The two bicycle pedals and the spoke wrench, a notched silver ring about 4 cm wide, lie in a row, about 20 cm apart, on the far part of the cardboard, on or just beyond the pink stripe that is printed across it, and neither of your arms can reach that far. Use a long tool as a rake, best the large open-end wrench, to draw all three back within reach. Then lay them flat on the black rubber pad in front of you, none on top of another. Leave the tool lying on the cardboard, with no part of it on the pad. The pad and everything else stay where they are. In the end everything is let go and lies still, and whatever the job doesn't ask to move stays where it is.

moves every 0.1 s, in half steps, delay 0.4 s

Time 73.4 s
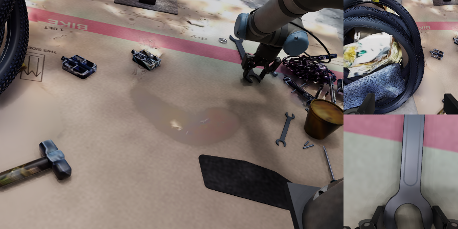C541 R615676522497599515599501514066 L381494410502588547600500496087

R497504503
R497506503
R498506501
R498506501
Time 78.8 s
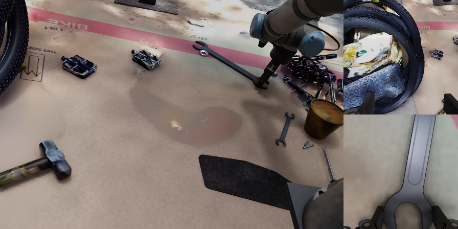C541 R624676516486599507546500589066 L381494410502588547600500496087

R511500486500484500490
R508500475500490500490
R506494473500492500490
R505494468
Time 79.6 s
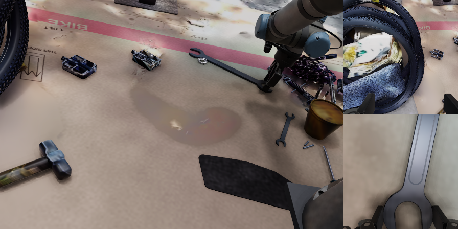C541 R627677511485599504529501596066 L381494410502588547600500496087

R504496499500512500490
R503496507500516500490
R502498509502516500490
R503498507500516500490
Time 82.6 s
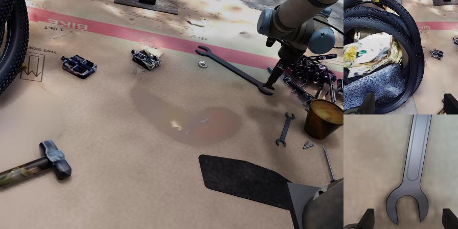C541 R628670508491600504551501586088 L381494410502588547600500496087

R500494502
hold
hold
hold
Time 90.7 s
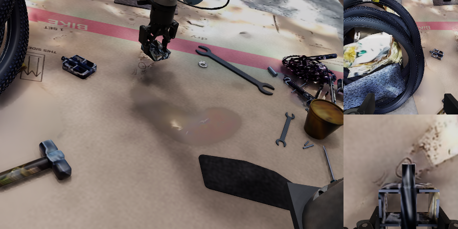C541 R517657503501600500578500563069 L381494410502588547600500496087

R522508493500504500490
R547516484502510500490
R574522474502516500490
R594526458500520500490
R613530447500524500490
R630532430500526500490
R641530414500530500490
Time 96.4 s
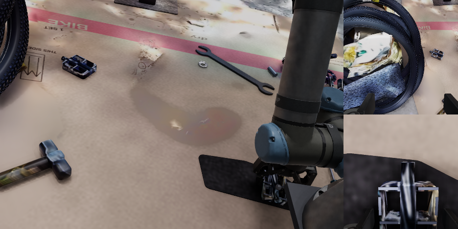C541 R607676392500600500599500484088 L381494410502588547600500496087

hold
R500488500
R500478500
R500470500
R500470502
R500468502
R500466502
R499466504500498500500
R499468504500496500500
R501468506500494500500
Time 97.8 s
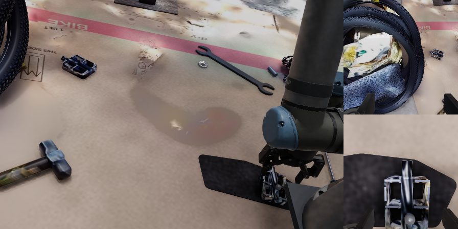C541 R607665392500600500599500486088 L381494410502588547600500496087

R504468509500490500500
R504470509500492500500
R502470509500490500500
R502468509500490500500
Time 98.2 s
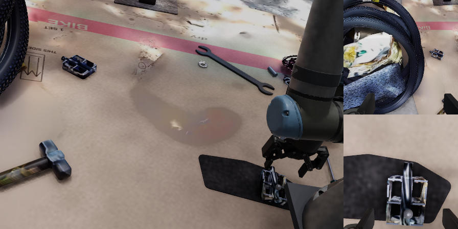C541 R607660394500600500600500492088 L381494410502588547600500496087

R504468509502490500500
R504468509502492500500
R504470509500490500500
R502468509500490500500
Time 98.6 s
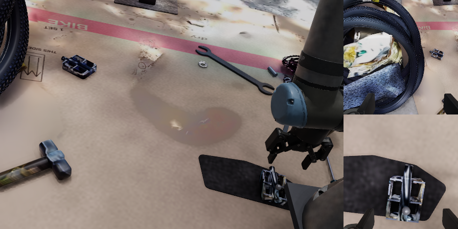C541 R607654395500600499600500498088 L381494410502588547600500496087

R504468509500490500500
R504468509500492500500
R504470509500490500500
R502470511502490500500
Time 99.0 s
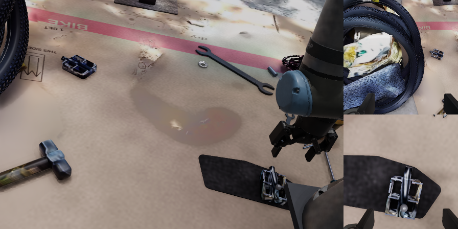C541 R608649397500600500600500505088 L381494410502588547600500496087

R502470509502490500500
R503470507500492500500
R503472507500492500500
R503482505
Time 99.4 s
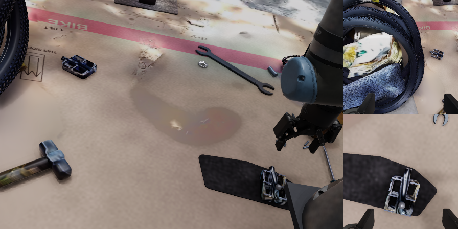C541 R608643398500600500599500511088 L381494410502588547600500496087

R501492504
hold
hold
hold
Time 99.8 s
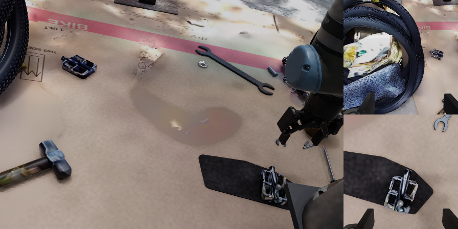C541 R608639399500600500599500516088 L381494410502588547600500496087

R499500506
R493506521500498500500
R484512541500494500500
R473520563500490500500
R460526583500488500500
R448532601500484500500
R436536616498482500500
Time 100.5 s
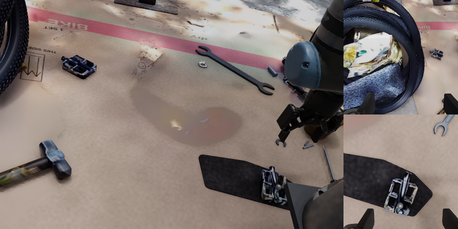C541 R607640403500600500599500517088 L381494410502588547600500496087

R423538628498480500500
R410540637500478500500
R395542640500476500500
R380544642500474500500
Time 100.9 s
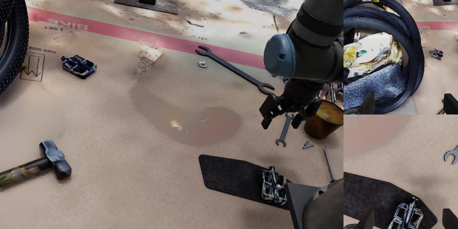C541 R598645421500600500596500526088 L381494410502588547600500496087

R366542641500474498500
R353542636500472500500
R343538627500470500500
R333536617498470500500
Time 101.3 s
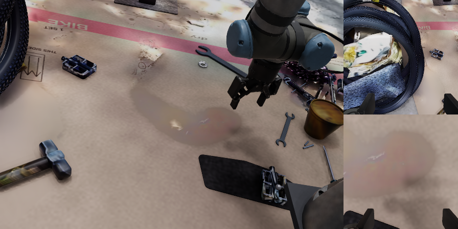C541 R580652447500600500592500540088 L381494410502588547600500496087

R325534605500470500500
R320532591500472500500
R320528575500472500500
R319522560498472500500
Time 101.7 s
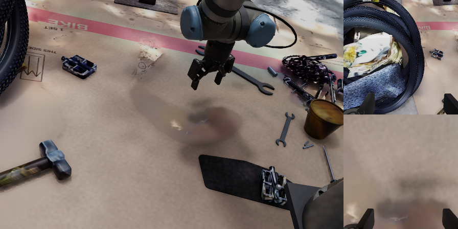C541 R551659472500600500583500556088 L381494410502588547600500496087

R323520547500472500500
R328516531500472500500
R338514517500474500500
R350512508499476498500
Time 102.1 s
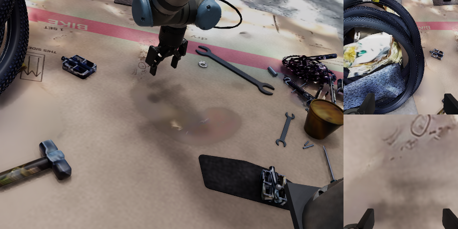C541 R518664487500600500571500570088 L381494410502588547600500496087

R365510499500478500500
R379508492500480500500
R396506486500482500500
R411504483499486498500
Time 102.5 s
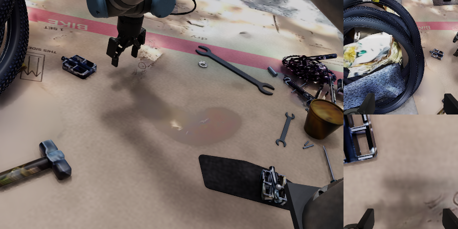C541 R487666492500600500558500581088 L381494410502588547600500496087

R432504484500488500500
R449502488500492500500
R471504491
R487502495
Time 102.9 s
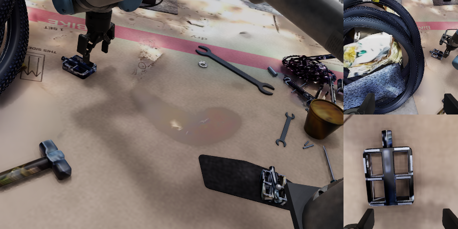C541 R466666490500600500548500587088 L381494410502588547600500496087

R499504498
hold
hold
R502504499
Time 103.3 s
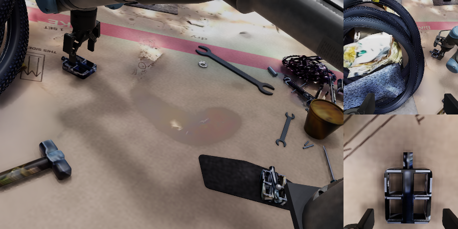C541 R459666489500600500545500589088 L381494410502588547600500496087

R502504499
hold
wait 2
R492506506
R487514511
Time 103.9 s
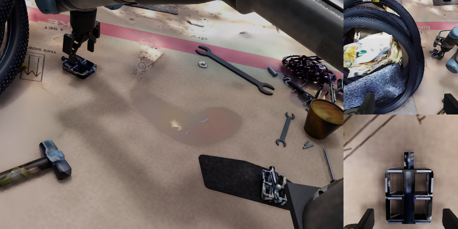C541 R459666489500600500545500589088 L381494410502588547600500496087

R485522513
R490526508
R493530503
R498532500
R498530500
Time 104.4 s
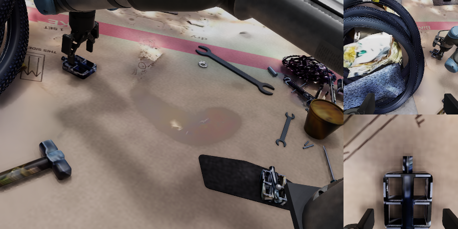C541 R458669490500600500545500589088 L381494410502588547600500496087

R500528500
R500524500
R500520498
R500510500500500500460
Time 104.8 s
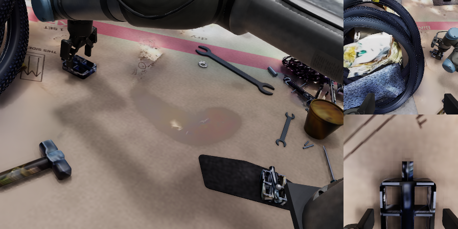C541 R457674491500600500545500589088 L381494410502588547600500496087

R500504500500500500460
R500498500500500500460
R500500500500500500460
R500498500500500500460
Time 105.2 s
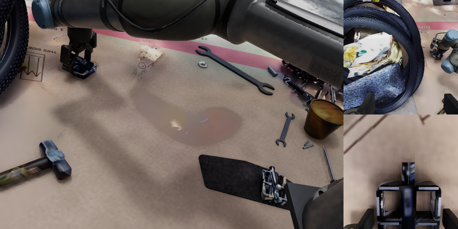C541 R457678491500600500545500589088 L381494410502588547600500496087

R500498500500500500460
hold
hold
hold
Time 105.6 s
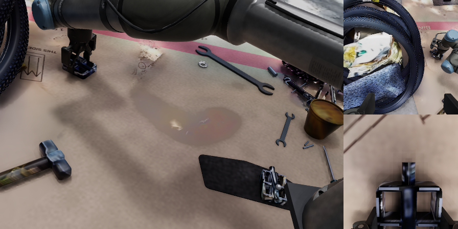C541 R457678491500600500545500589075 L381494410502588547600500496087

hold
R500488500
R500478500
R498468500
R495462503
R498462500500504500490
R500464498
R504466493500508500490
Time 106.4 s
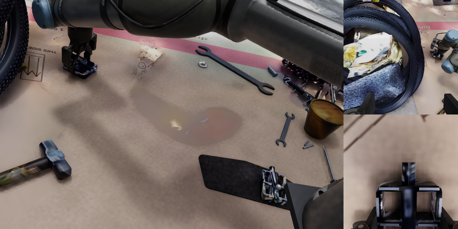C541 R458676490500600500545500589075 L381494410502588547600500496087

R504468491501510502490
R507468487501514502490
R508470485501512502490
R508472483500512500490
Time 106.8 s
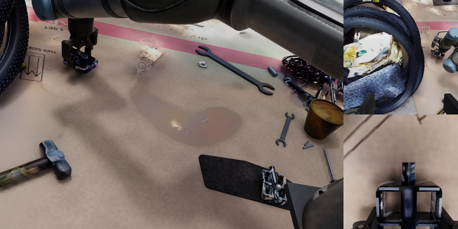C541 R458671489501600499548500588075 L381494410502588547600500496087

R508472483500514500490
R508472485502514500490
R510472486501514502490
R508474485501512502490
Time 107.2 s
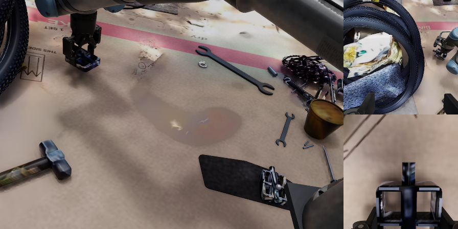C541 R461667486500600500555500584075 L381494410502588547600500496087

R508472483500514500490
R510472486500514500490
R510472484502514500490
R508476485501512502490
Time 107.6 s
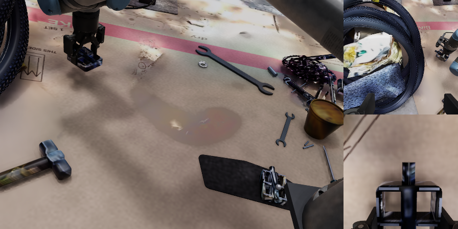C541 R463663483500600500562500578075 L381494410502588547600500496087

R507476487502512500490
R501482494500506500490
R500488500
R497494503
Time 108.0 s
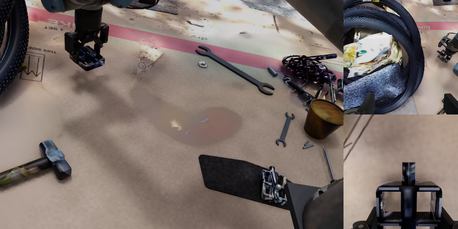C541 R465660479501600500569500573075 L381494410502588547600500496087

R498494501
R498496501
R498496501
R498496501
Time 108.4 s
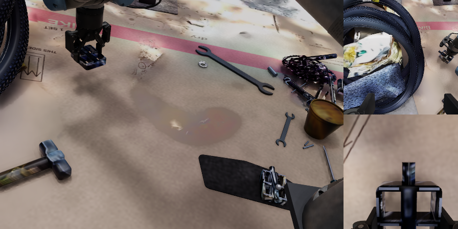C541 R466658478501600500571500571075 L381494410502588547600500496087

R498496501
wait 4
R506502499500502500490
R523508497500506500490
R548516495500512502490
R576524493500518500490
R600528487500522500490
R620532477502526500490
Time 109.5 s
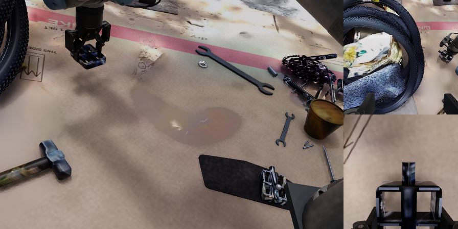C541 R467658478501600500571500570075 L381494410502588547600500496087

R639532467502530500490
R655532454500534500490
R666528441500536500490
R676520424500538500490
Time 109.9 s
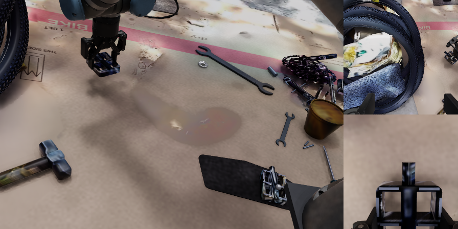C541 R484663476500600500580500560075 L381494410502588547600500496087

R677512410500540500490
R678502398500540500490
R673494387500540500490
R664486378500538500490
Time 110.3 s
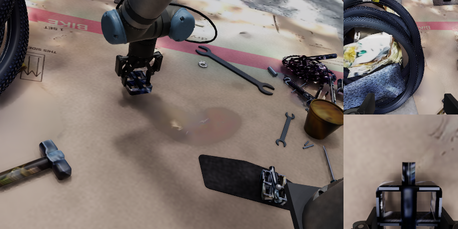C541 R513668465500600500591500541075 L381494410502588547600500496087

R653478374500538500490
R639470372500536500490
R624464375500534500490
R607464386500530500490
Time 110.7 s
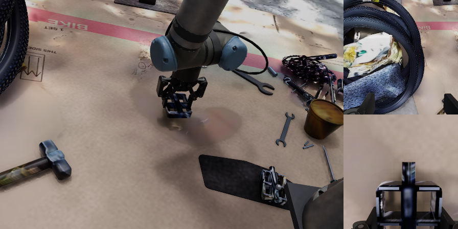C541 R546668445500600500599500517075 L381494410502588547600500496087

R588464397500526500490
R569468416500520500490
R550474436500514500490
R530486462500510500490
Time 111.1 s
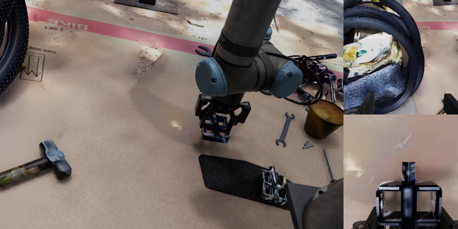C541 R569661422500600500600500495075 L381494410502588547600500496087

R512494482
R503500495
hold
hold
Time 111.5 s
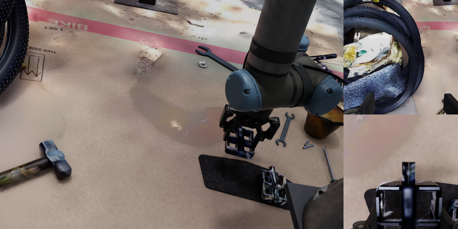C541 R580656409500600500599500485075 L381494410502588547600500496087

hold
R502508490
R502514482
R502520476
R500520475
R500520475
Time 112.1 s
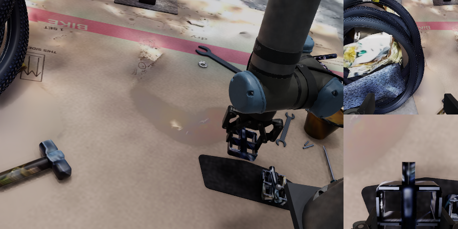C541 R580656408500600500599500484075 L381494410502588547600500496087

R500520475
R500522475
R500522473
R500522473
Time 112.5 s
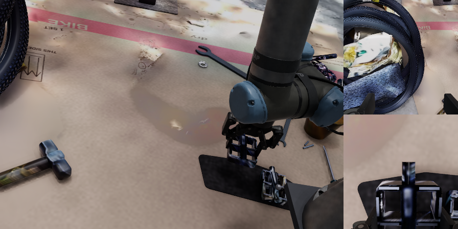C541 R580660404500600500599500484075 L381494410502588547600500496087

R500522475
R501524480
R500526482
R501530488
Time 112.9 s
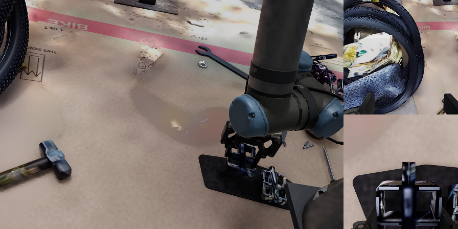C541 R580663400500600500599500484075 L381494410502588547600500496087

R500532492
R501532496
R500530498
R500528500
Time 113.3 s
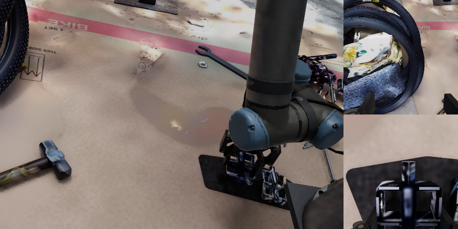C541 R580668397500600500599500484075 L381494410502588547600500496087

R500524498
R500520498
R500516498
R500510500500500500514
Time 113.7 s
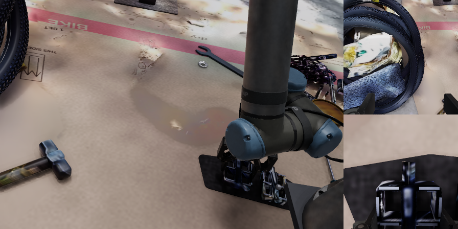C541 R580673397500600500599500484075 L381494410502588547600500496087

R500504498500500500513
R500502498500500500513
R500502498500500500510
hold
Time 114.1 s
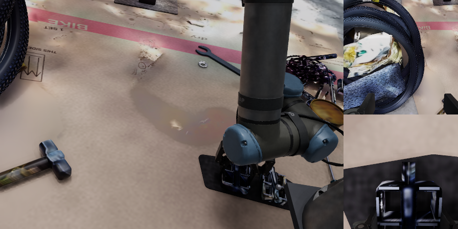C541 R580676397500600500599500484075 L381494410502588547600500496087

hold
hold
hold
hold
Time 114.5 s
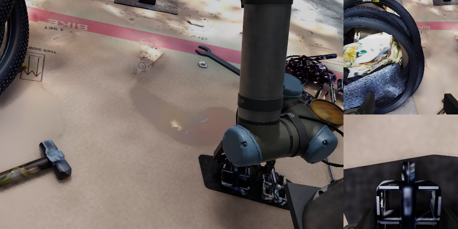C541 R580676397500600500599500484088 L381494410502588547600500496087

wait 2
R500490500
R500478500
R500468500
R500468500
R500468500
R500468502
R499468504
R499468504
R499468504500498500500
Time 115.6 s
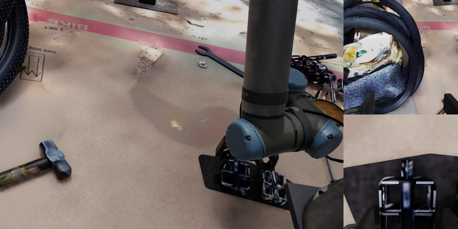C541 R580671396500600500599500484088 L381494410502588547600500496087

R501468506
R500468508500496500495
R500468508500498500495
R500470508500498500493
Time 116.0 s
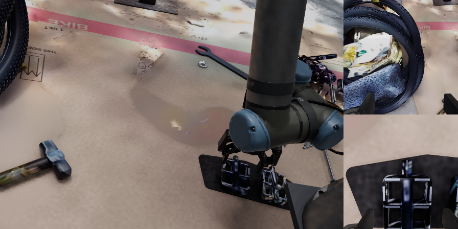C541 R580665397500600500599500484088 L381494410502588547600500496087

R500470510
R500470510500498500500
R500468510
R502468509500496500495
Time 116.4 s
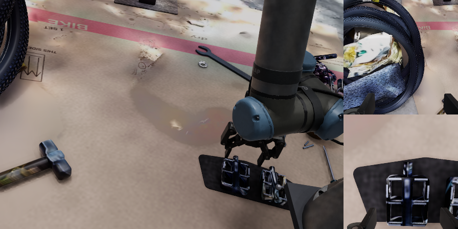C541 R580659398500600500599500485082 L381494410502588547600500496087

R502468509500496500495
R500468508500496500493
R500470508
R500470508
